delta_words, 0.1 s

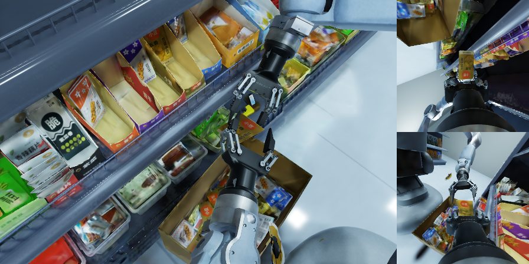R 97 590 386, -42 57 -71, -90 -32 29, 57. L 117 552 370, 26 9 96, -86 -42 28, 77. Camera 1179, 0 85 53, 100 0 0

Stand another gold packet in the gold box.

R right 0 tipaway 0 close 5 L right 1 down 1 away 4 tipaway 0 open 1
